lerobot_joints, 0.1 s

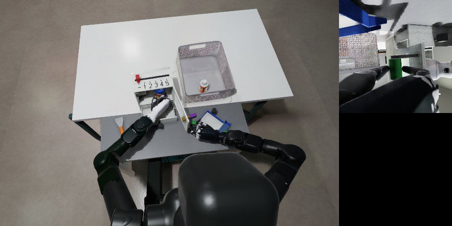R joints -47 -55 71 -20 -111 5 -17, 406 -76 109, 80 46 -37, -47 88 7, 21, tips -15 83 173, -17 131 182, -23 96 122, -42 99 120, -60 102 115. L joints -45 28 -50 10 132 -2 3, 588 85 117, 99 9 -14, 9 -100 -3, 44, tips -4 92 170, -6 152 180, 4 105 117, 24 109 118, 42 111 116. Camera 63 58 1043, 40 -1 -91, -8 -100 -2
{"right_j1.pos": -46.8, "right_j2.pos": -54.9, "right_j3.pos": 71.0, "right_j4.pos": -20.4, "right_j5.pos": -110.7, "right_j6.pos": 4.6, "right_j7.pos": -16.6, "right_grip.pos": 22, "right_thumb_x.pos": -15.3, "right_thumb_y.pos": 83.0, "right_thumb_z.pos": 172.8, "right_index_x.pos": -16.8, "right_index_y.pos": 130.5, "right_index_z.pos": 181.7, "right_middle_x.pos": -23.2, "right_middle_y.pos": 95.9, "right_middle_z.pos": 122.0, "right_ring_x.pos": -42.4, "right_ring_y.pos": 99.3, "right_ring_z.pos": 119.6, "right_little_x.pos": -60.4, "right_little_y.pos": 101.8, "right_little_z.pos": 115.0, "left_j1.pos": -45.0, "left_j2.pos": 27.6, "left_j3.pos": -49.7, "left_j4.pos": 10.0, "left_j5.pos": 132.2, "left_j6.pos": -2.2, "left_j7.pos": 3.1, "left_grip.pos": 46, "left_thumb_x.pos": -4.3, "left_thumb_y.pos": 91.6, "left_thumb_z.pos": 170.0, "left_index_x.pos": -6.3, "left_index_y.pos": 152.2, "left_index_z.pos": 179.9, "left_middle_x.pos": 4.4, "left_middle_y.pos": 105.1, "left_middle_z.pos": 116.9, "left_ring_x.pos": 24.0, "left_ring_y.pos": 109.2, "left_ring_z.pos": 117.7, "left_little_x.pos": 41.9, "left_little_y.pos": 111.4, "left_little_z.pos": 116.2}

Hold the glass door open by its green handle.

{"right_j1.pos": -46.8, "right_j2.pos": -54.9, "right_j3.pos": 71.0, "right_j4.pos": -20.4, "right_j5.pos": -110.7, "right_j6.pos": 4.6, "right_j7.pos": -16.6, "right_grip.pos": 0, "right_thumb_x.pos": -15.3, "right_thumb_y.pos": 82.7, "right_thumb_z.pos": 172.9, "right_index_x.pos": -16.8, "right_index_y.pos": 130.7, "right_index_z.pos": 181.8, "right_middle_x.pos": -23.2, "right_middle_y.pos": 95.9, "right_middle_z.pos": 122.0, "right_ring_x.pos": -42.4, "right_ring_y.pos": 99.3, "right_ring_z.pos": 119.6, "right_little_x.pos": -60.4, "right_little_y.pos": 101.8, "right_little_z.pos": 115.0, "left_j1.pos": -46.0, "left_j2.pos": 26.6, "left_j3.pos": -49.2, "left_j4.pos": 14.1, "left_j5.pos": 131.8, "left_j6.pos": -0.1, "left_j7.pos": 5.5, "left_grip.pos": 0, "left_thumb_x.pos": -4.2, "left_thumb_y.pos": 91.2, "left_thumb_z.pos": 170.0, "left_index_x.pos": -6.3, "left_index_y.pos": 151.8, "left_index_z.pos": 179.9, "left_middle_x.pos": 4.4, "left_middle_y.pos": 105.1, "left_middle_z.pos": 116.9, "left_ring_x.pos": 24.0, "left_ring_y.pos": 109.2, "left_ring_z.pos": 117.7, "left_little_x.pos": 41.9, "left_little_y.pos": 111.4, "left_little_z.pos": 116.2}
